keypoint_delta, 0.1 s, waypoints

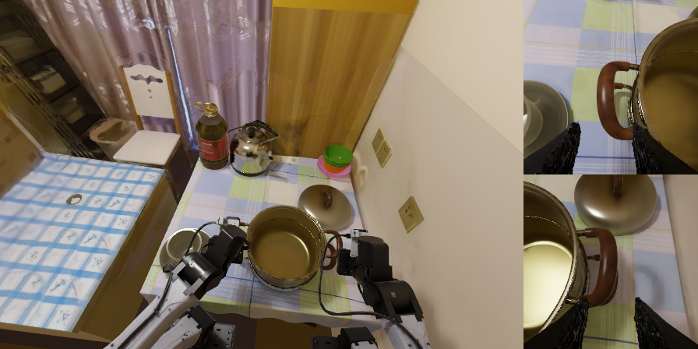R 292 670 304, 6 71 70, 100 0 -8, 41. L -77 666 340, 7 68 73, 100 0 -9, 46. Camera 870, 2 72 69, 100 -3 0

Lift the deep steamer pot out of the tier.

R499493496506488514514484510 L500499503495492509503494505
